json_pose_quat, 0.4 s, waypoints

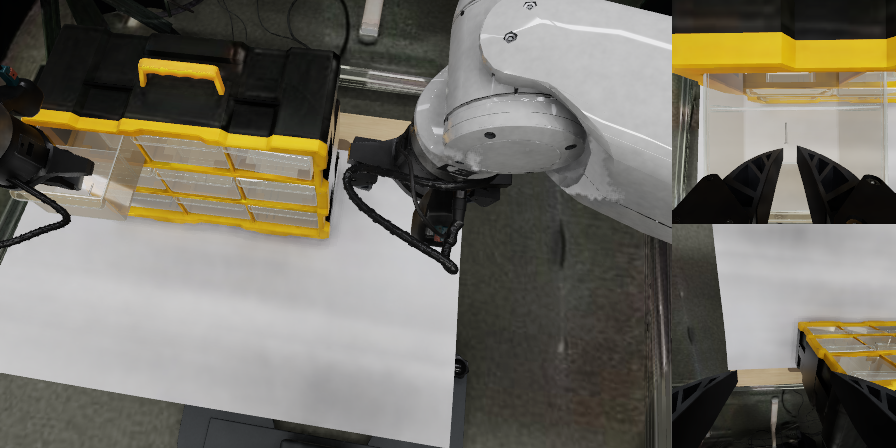R 379 -68 361, 17 14 -98, -7 99 13, 79. L 356 347 274, 20 1 -98, 4 -100 0, 22. Camera 125 -34 844, 37 6 -93, 17 -99 0
{"right": {"position": [0.379, -0.068, 0.361], "rotation": [0.086, -0.029, 0.993, 0.070], "gripper": 0.079}, "left": {"position": [0.356, 0.347, 0.274], "rotation": [0.001, -0.995, -0.019, -0.102], "gripper": 0.022}}

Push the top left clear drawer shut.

{"right": {"rotation": [0.087, -0.024, 0.993, 0.070], "gripper": 0.080}, "left": {"position": [0.319, 0.346, 0.319], "rotation": [0.002, -0.988, -0.019, -0.153], "gripper": 0.023}}
